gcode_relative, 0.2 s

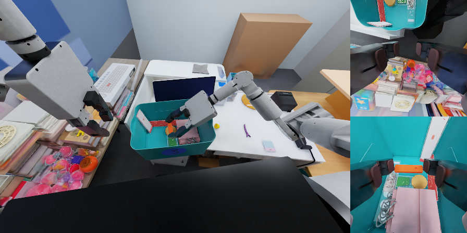R 398 -23 146, -6 75 -66, 100 4 -4, 84. L 331 233 345, 0 0 -100, -100 4 0, 60. Base. Head -9 54. Camera 62 -10 741, 57 -8 -81, -14 -99 0

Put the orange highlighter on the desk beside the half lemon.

T1 G91 G1 X0.4 Y-32.5 Z38.0 A-0.1 B-0.2 C-1.2 S83.4
T2 G91 G1 X0.0 Y0.0 Z0.0 A0.0 B0.0 C0.0 S59.7
